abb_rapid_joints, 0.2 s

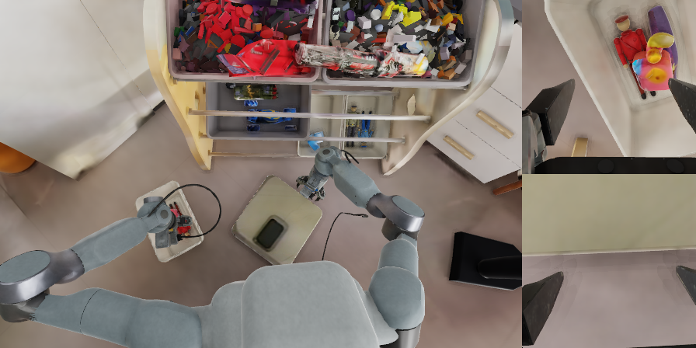R joints -22 63 -42 52 -31 25 -62, 422 -183 32, -17 16 -97, 67 74 1, 93. L joints -25 -18 104 -110 55 -25 37, 311 343 197, 7 -2 -100, -3 100 -2, 77. Camera 102 48 1452, 29 -3 -96, -9 -100 0
T_ROB_R: MoveAbsJ [-21.9,63.4,-41.7,51.9,-30.7,24.7,-61.5], vmax, fine, tool0;
T_ROB_R: g_MoveTo 93.4;
T_ROB_L: MoveAbsJ [-25.0,-18.1,103.7,-110.0,54.9,-25.3,37.4], vmax, fine, tool0;
T_ROB_L: g_MoveTo 77.3;

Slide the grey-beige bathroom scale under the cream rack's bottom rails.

T_ROB_R: MoveAbsJ [-22.6,65.0,-42.3,49.1,-31.7,25.0,-59.8], vmax, fine, tool0;
T_ROB_R: g_MoveTo 92.2;
T_ROB_L: MoveAbsJ [-23.9,-19.0,104.8,-113.3,60.2,-24.8,36.6], vmax, fine, tool0;
T_ROB_L: g_MoveTo 82.7;
